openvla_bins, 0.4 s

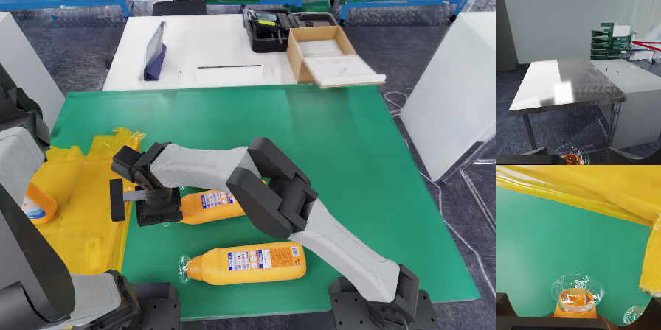R -187 119 761, -24 52 82, -26 -85 47, 50. L -524 -72 517, -98 -12 18, 21 -80 56, 74. Camera 736, 1 -58 -81

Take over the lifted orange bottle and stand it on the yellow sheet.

128 112 108 128 127 131 31 126 130 128 128 129 129 255
